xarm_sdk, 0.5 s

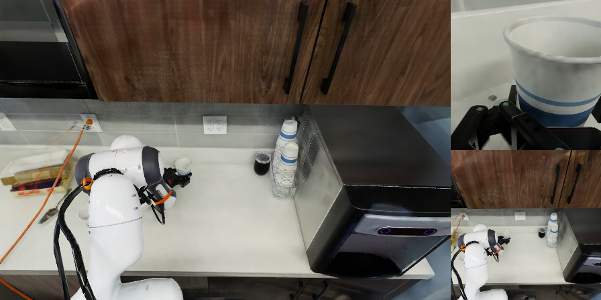R 716 -22 44, 80 -54 -25, -56 -83 0, 74. Camera -150 -208 1004, 73 -2 -68, -1 -100 2
arm.set_servo_cartesian([716.5, -21.9, 44.0, -179.9, -75.3, -33.8])
arm.set_gripper_position(704)

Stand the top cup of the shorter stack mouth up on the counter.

arm.set_servo_cartesian([714.7, -19.9, 39.9, -179.6, -74.8, -34.2])
arm.set_gripper_position(696)
